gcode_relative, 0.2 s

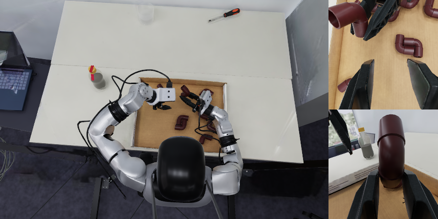R 339 -24 119, 48 87 4, 87 -47 -18, 21. L 291 35 150, 8 -64 -76, -100 -2 -9, 38. Camera -24 53 1003, 32 0 -95, 5 -100 2

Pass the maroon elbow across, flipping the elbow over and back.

T1 G91 G1 X0.6 Y-0.9 Z0.2 A-18.9 B-32.4 C3.6 S10.1
T2 G91 G1 X0.0 Y0.0 Z0.0 A0.0 B0.0 C0.0 S38.3
